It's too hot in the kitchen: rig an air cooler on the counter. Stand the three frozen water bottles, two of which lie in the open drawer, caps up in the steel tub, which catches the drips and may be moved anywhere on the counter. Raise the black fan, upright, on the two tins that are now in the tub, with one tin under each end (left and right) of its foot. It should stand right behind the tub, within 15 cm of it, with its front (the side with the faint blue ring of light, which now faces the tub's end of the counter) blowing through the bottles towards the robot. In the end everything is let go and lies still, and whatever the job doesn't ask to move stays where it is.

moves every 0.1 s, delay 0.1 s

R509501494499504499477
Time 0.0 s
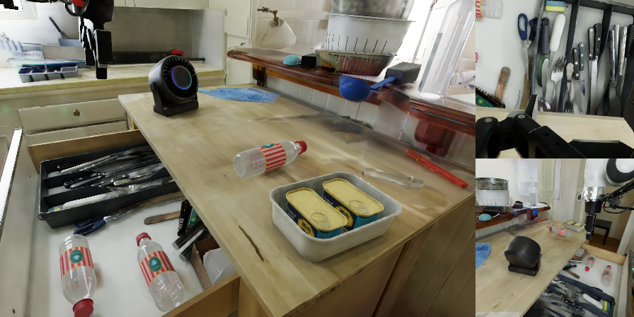C528 R417533412481598506440483578088e349442324

R518502489499507498477
R531504481498512497481
R540505474497516496491
R543506472496517496500
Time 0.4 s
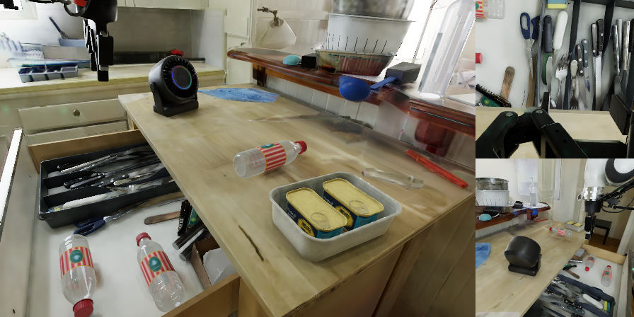C528 R422533410482598507445484582064e349442324

R544506471496518495500
R545506472495518495500
R545506472495518495500
R546505472495518495500
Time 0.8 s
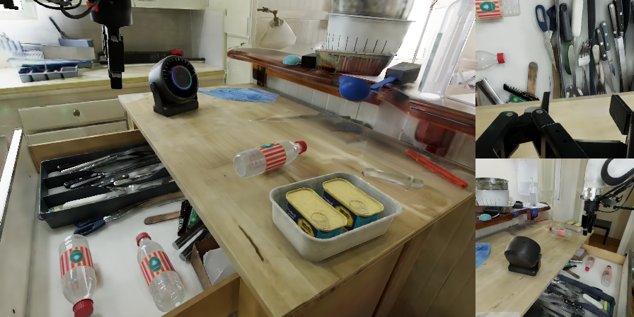C528 R433535402486599507459488590064e351442325

R547504473495519495500
R548504473495519495500
R549504473495519495500
R549504473495519495500
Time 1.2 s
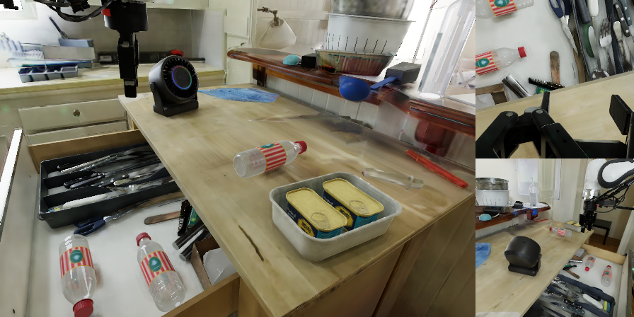C528 R445537394492599506476492597064e354442326

R549504473495518495500
R549503473495518495500
R549504473494519495500
R548504473494519495500
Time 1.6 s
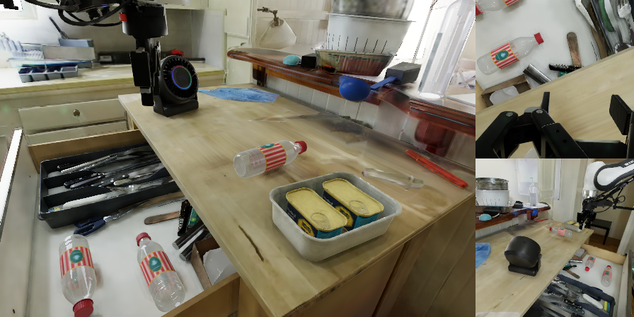C528 R458539386496600504493496600064e358443328

R549504473494519495500
R549504473495519495500
R549504473495518495500
R549504472495518495500
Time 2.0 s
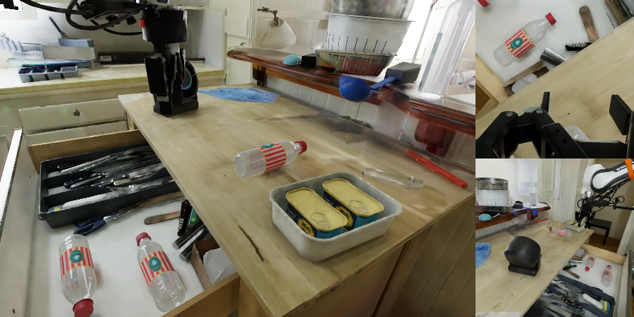C528 R470541378501600500511500599064e363443331

R549505472494519495500
R548505473494518495500
R548505473494519495500
R549505472494519495500
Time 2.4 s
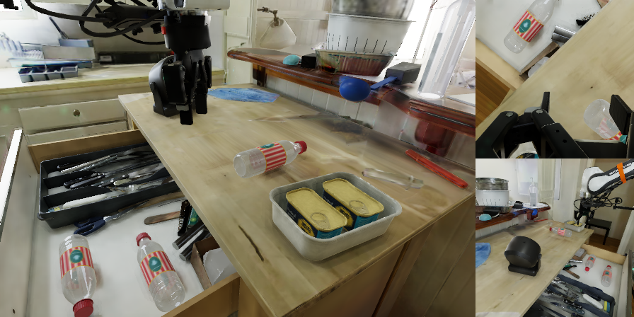C528 R481542370505600496528503596064e370445333

R548504473495518495500
R549505472495518495500
R549505471495519495500
R547505472494518495500
